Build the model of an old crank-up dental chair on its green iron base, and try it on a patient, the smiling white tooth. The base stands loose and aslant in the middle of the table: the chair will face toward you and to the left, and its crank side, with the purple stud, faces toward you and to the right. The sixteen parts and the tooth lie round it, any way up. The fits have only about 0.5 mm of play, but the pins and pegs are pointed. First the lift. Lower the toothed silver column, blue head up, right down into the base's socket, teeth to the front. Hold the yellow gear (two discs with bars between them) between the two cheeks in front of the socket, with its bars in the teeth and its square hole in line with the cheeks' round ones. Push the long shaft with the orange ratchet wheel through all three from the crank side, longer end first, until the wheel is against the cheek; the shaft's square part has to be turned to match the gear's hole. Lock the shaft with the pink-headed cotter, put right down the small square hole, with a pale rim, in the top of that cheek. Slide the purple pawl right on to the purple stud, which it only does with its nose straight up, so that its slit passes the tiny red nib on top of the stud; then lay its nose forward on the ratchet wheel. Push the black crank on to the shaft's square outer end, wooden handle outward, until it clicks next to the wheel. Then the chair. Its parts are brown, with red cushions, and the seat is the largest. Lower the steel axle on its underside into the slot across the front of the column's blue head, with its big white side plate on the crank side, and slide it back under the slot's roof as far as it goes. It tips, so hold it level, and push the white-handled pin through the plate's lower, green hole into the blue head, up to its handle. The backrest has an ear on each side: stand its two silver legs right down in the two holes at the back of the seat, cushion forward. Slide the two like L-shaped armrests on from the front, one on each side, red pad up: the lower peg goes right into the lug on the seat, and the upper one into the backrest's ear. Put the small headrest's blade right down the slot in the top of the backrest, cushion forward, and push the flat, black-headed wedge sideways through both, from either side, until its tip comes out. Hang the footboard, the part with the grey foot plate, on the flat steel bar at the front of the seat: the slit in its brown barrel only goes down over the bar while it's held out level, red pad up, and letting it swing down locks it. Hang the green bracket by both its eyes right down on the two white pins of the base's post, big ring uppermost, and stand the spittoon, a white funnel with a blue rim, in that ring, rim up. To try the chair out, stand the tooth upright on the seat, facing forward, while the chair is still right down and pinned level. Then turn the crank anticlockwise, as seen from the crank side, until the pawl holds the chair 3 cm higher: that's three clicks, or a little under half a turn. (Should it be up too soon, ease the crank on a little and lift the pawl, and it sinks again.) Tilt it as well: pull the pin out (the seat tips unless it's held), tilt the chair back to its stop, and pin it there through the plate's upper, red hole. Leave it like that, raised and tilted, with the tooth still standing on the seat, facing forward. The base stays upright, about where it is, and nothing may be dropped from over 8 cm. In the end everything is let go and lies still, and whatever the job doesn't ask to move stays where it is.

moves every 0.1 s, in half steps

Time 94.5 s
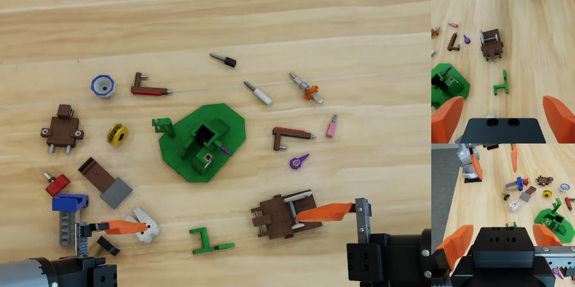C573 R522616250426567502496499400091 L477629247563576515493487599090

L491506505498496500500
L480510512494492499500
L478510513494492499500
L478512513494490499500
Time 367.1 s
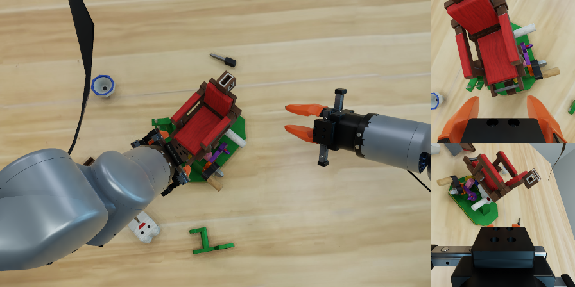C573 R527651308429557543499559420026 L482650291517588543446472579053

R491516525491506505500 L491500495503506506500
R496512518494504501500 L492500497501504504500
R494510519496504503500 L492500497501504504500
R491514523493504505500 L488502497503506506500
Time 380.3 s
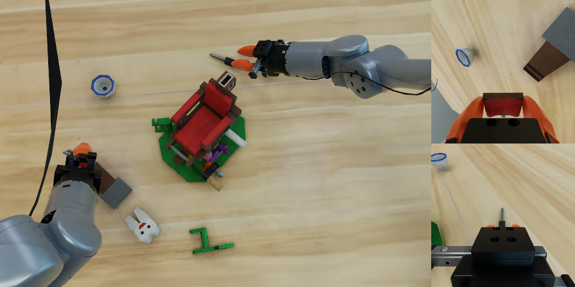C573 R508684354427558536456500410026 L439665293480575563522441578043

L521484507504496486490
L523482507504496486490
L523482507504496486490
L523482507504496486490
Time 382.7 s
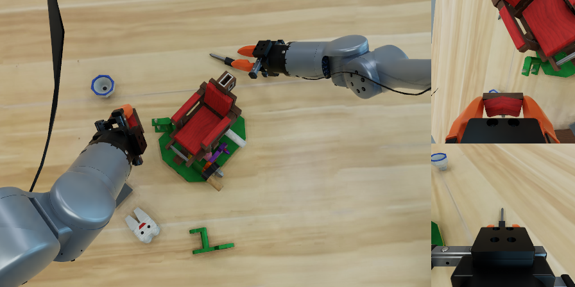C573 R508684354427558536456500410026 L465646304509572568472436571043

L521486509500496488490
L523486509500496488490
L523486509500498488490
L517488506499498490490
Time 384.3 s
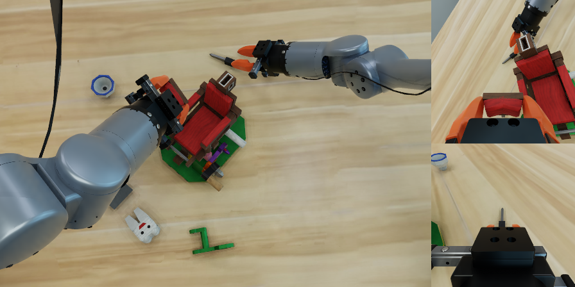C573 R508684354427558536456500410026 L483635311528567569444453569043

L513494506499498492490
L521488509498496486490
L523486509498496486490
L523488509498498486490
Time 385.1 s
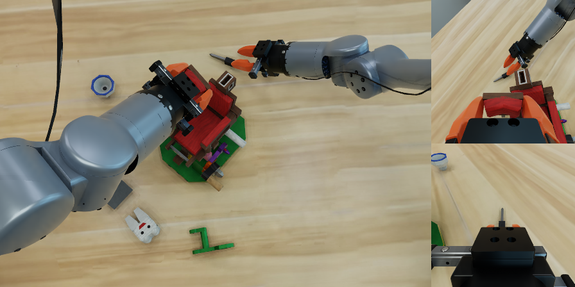C573 R508684354427558536456500410026 L492630314539562568433469567043

L519490510496496485490
L513496506497498492490
L513496506497500490490
L515496506496498485490
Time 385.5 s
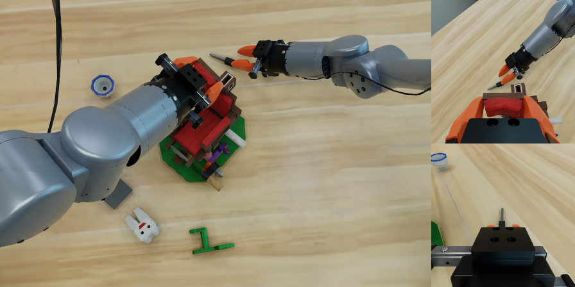C573 R508684354427558536456500410026 L495628316544560567429477567043

L511498505496498487490
L512500503495498489490
L511500505495498489490
L511498505497500492490
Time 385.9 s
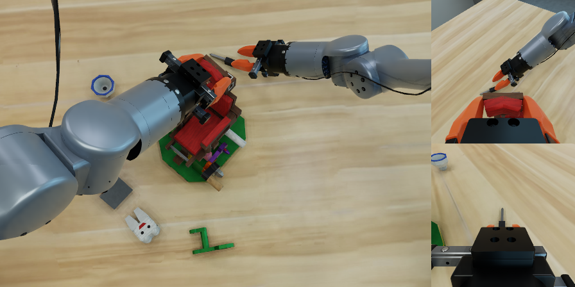C573 R508684354427558536456500410026 L498628317548558566426486566043

L507498505497500492490
L510498503497498492490
L508502503497498492490
L510500503497500492490
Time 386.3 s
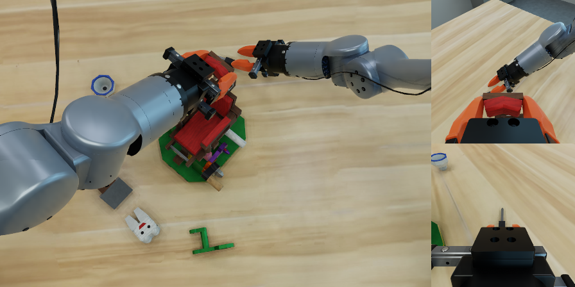C573 R508684354427558536456500410026 L500627317551556565425492566043

L506502503497500494490
L507500505497500492490
L506502503497500494490
L504508502497498496490
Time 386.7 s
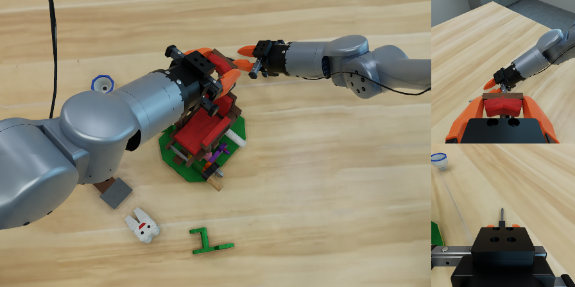C573 R508684354427558536456500410026 L502626318554554565424497565043

L506508503
L508508503499500496490
L508506503497500494490
L506510503
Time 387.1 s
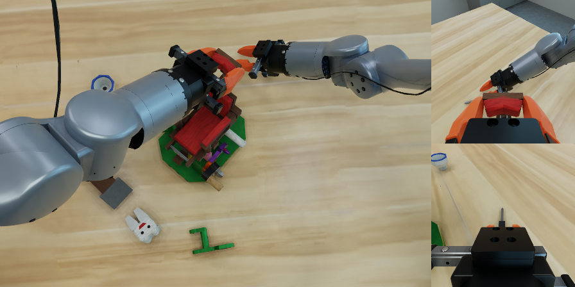C573 R508684354427558536456500410026 L503627319555553564424501565043

L504508501
hold
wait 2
L497504494500502498490
L495506489502504498490
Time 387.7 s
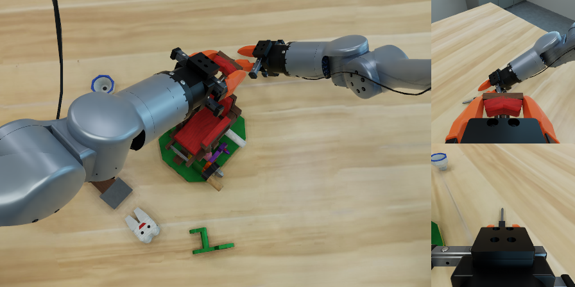C573 R508684354427558536456500410026 L503629318556553564425502566043

L493504493
L496506498
L498508500
L498506498
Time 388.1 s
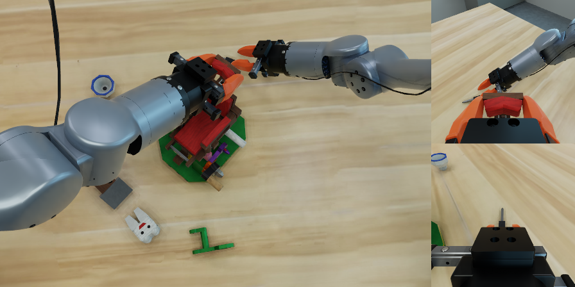C573 R508684354427558536456500410026 L503630318557552564425501566043

L498508498
L498508500
L500508500
L500510500
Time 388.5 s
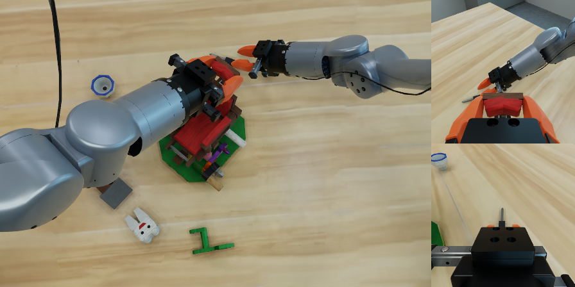C573 R508684354427558536456500410026 L503631318557552564425501566043

L498514498
L498514498
L500510500
L500510500
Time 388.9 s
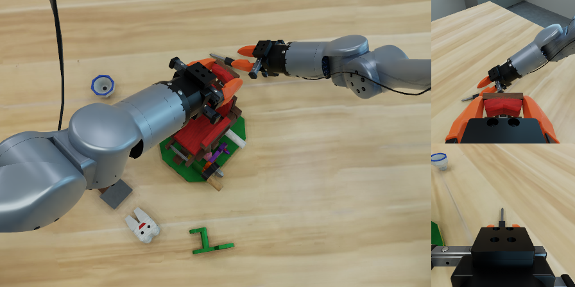C573 R508684354427558536456500410026 L503633318557552564425501566043

L498512500
L498514498
L498512498
L500508500
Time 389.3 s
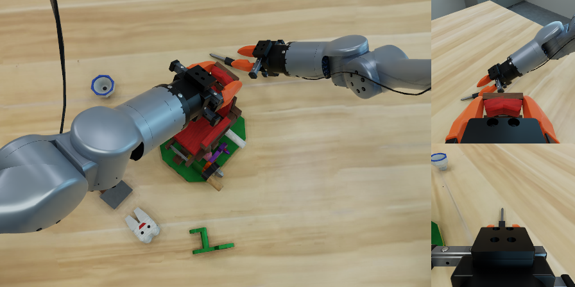C573 R508684354427558536456500410026 L503635318557552564425501566043

L500506500
L498506500
L498504498
L498504498
L498504498
L498504498
L498504500
L500504500
L500504500
L500504498
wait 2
L500502500
L500498500
L500498500500500500514
L500500500500500500514
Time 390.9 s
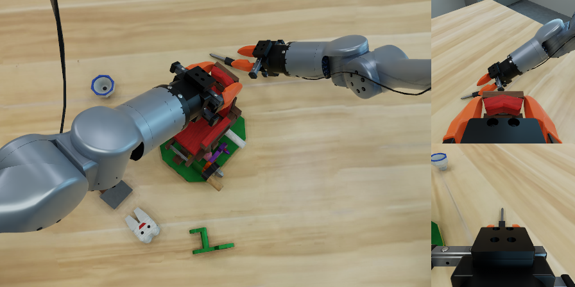C573 R508684354427558536456500410026 L502636317557553563425501566051

L502496500502500498509
L504488502
L504486502
L502488502
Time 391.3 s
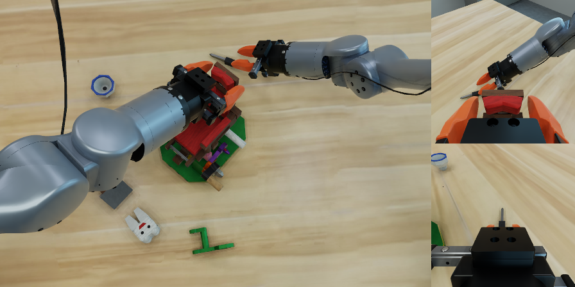C573 R508684354427558536456500410026 L502636317557552563425501566055

R498506500 L496488498
R496510501 L493488493
R494514501 L491490491
R494512501 L491492489
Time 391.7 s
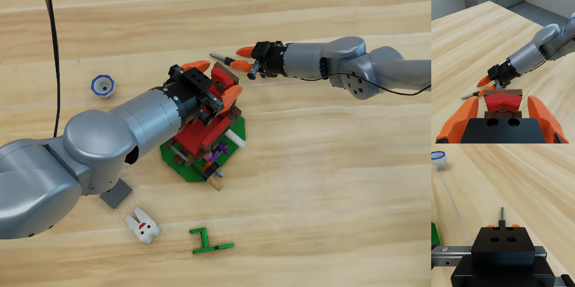C573 R508686355427558536456500410026 L501633316557552564425501566055

R494508499 L493494493
R496506501 L495496493
R496506501 L495496493
R496508501 L493494493
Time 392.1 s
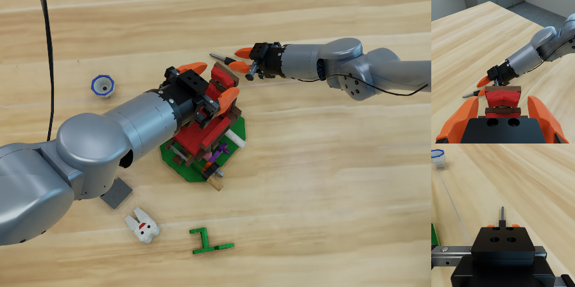C573 R507687355427558536456500410026 L500632315557552564425501566055

R494508501 L493494493
R496506501 L495496493
R496506501 L495496493
R496506503 L495496493
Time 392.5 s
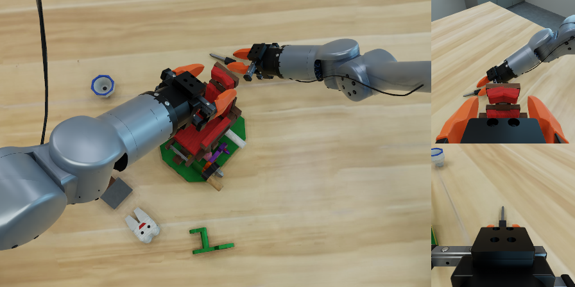C573 R506688355427558536456500410026 L499631314557552564425501566055

R496508503 L497496496
R496508501
R494508501
R494508501
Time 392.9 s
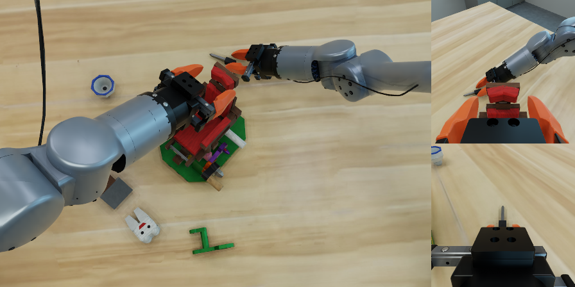C573 R505690356427558536456500410026 L499631313557552564425501566055

R494508503
R496506501
R498504500500500500474
R500502500500500500474
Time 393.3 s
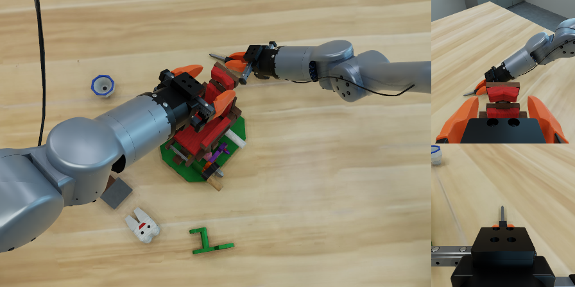C573 R504691356427558536456500410012 L499631313557552564425501566055

R500502500500500500489
R500502500500500500489
R500502500500500500489
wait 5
R500490498 L491498495498498502500
R500478498 L479496489495498505500
R500468500 L479492487
